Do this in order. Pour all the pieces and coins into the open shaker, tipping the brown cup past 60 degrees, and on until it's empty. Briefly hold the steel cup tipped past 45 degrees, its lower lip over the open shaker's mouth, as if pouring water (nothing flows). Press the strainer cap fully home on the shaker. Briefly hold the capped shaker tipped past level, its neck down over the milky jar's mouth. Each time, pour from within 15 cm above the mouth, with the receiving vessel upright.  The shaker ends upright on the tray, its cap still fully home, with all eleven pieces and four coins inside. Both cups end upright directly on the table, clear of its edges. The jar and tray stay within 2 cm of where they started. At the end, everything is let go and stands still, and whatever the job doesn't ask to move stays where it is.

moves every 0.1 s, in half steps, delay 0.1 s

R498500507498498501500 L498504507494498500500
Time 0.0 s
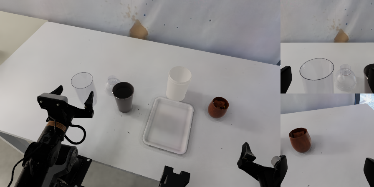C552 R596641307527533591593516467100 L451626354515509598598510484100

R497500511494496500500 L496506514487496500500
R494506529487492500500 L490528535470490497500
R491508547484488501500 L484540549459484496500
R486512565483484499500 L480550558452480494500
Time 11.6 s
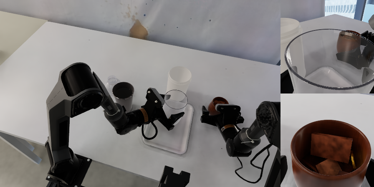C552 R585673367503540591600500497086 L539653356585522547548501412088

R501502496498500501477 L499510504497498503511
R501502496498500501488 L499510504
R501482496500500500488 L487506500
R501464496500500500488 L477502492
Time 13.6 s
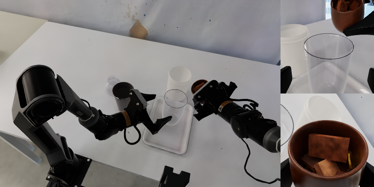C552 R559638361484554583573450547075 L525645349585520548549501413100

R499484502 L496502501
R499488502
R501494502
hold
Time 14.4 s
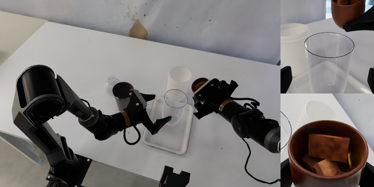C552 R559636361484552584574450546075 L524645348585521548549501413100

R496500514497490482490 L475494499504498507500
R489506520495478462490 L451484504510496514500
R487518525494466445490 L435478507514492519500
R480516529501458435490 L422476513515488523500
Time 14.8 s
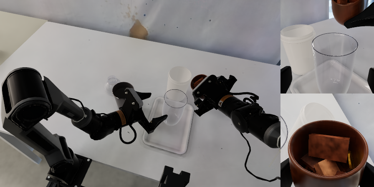C552 R558634364484555582562440551075 L518641349583522552551508415100

R476506532511454434490 L415476516516486524500
R473500529521454437490 L410480521513482523500
R472498525526456442490 L406486522509480522500
R472502517528460449490 L407494524504474520500
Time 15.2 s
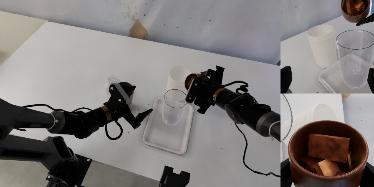C552 R555634368483554582528423557075 L505637353575525561557520420100

R471504513532462453490 L408498526497472518500
R473504508531468459490 L414512533485466513500
R475504508529472464490 L417522538473460506500
R476502505528476468490 L440546535458460500500
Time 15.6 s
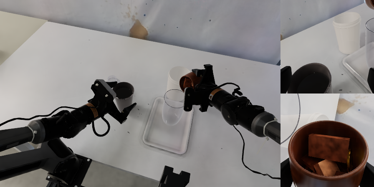C552 R550633370477544587491410543075 L488639358559535572569524432100

R478500505527476473490 L456562534448460493500
R480500502526478475490 L476554524455468489500
R480500502524478476490 L486546517464476490500
R481500500524478476490 L494524508479486494500
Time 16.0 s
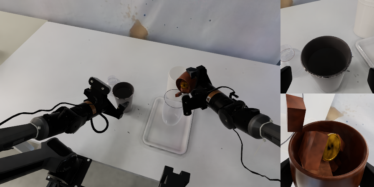C552 R546632371470534589474407527075 L482648362547551572582505443100

R482502497524480476490 L497512505489494497500
R485502498523480478490 L501502504
R487502498523482478490 L501500504
R487502498523482480490 L501500504
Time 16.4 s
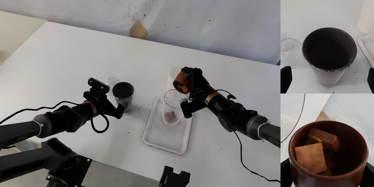C552 R543630370463525589461408510075 L481649362546553571583502445100

R486504496523482480490 L502498506
R488504495521482481490 L502498506
R488502495521480481490 L502498506
R488502495523480480490 L502498506
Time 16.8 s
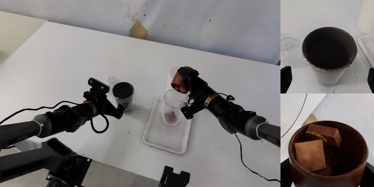C552 R540628370456517588452413493075 L481649362546554571583502445100

R488502493524480482490 L501498504
R485502492524480482490
R488500493526480482490
R486498494528478481490
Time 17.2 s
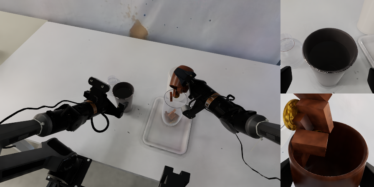C552 R538626369446509584445420474075 L482649363546554571584502445100

R486496494528476481490
R485496492530476480490
R485496492530474480490
R487500491526476482490
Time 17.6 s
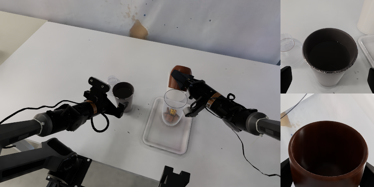C552 R535625368437503578443430457075 L482649363546554571584502445100

R489504491523478485490
R495510491512486490490
R500514492503494497490
R503514495
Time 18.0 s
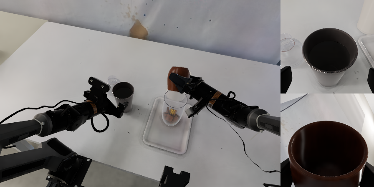C552 R533624366428500570444441442075 L482649363546554571584502445100

R506512498
R506514498
R506514498
R506514498
R506514498
R504512501
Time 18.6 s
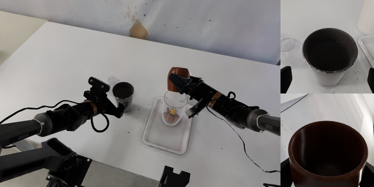C552 R533624366428500570444441442075 L482649363545554571584502445100

R502508501
R502504501
hold
hold
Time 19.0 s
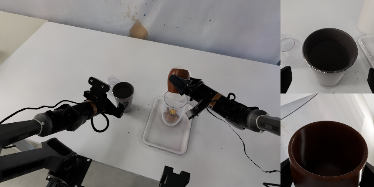C552 R534625366428500570444440443075 L482649363545554571584502445100

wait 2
R508498500494504506490 L507504510
R518494497487506512490 L515508521
R537484497474516531490 L527522540498500501500
R554470500463524549490 L535534554498498501500
R572472503452530567490 L536534556
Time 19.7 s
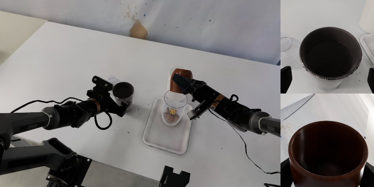C552 R538624365433499575449427454075 L485654367544558568584501445100

R583480506443534580490 L532532549
R585500505441536587490 L525516534
R585514503440538592490 L519510521
R585532503441538593490 L511504507
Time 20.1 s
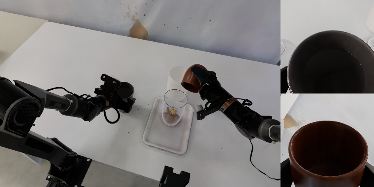C552 R551622366451498587484402489075 L488660374543559569584501446100

R583546504443538593490 L504502499
R580558503445540594490 L503498497502502499468
R576564502448540595490 L501500496502502501468
R573576501448542597490 L500502494501502502481
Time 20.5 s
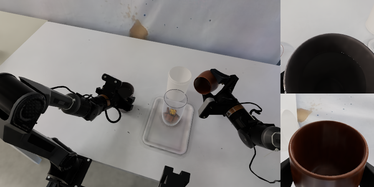C552 R564629367472506596536408516075 L489660374544558569584501446079

R571584499448542597490 L501502496501502502489
R566592498452544596490 L505476503504500499489
R562598498454546596490 L511450509509500495489
R559606501458550596490 L511410509510500493490
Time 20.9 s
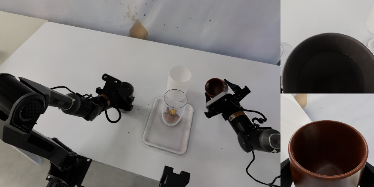C552 R576642367489522597582446521075 L488660374543559568584502446079

R556612504460552596490 L513370515515500489490
R544618506470546580490 L533338511518510497490
R531618507478538565490 L547324504518522505490
R515594508490524536490 L574342490516538524490
